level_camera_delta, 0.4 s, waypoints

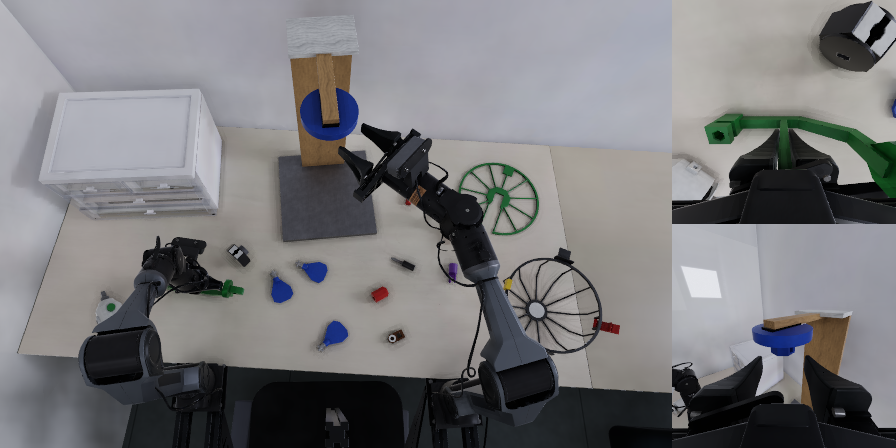R 47 621 405, -76 -1 65, 65 2 76, 54. L -330 1031 244, 0 100 0, 98 0 -18, 10. Camera 1088, 2 93 37, 100 -2 0

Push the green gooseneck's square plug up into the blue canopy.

R500500500500500500501 L500488495498501500490
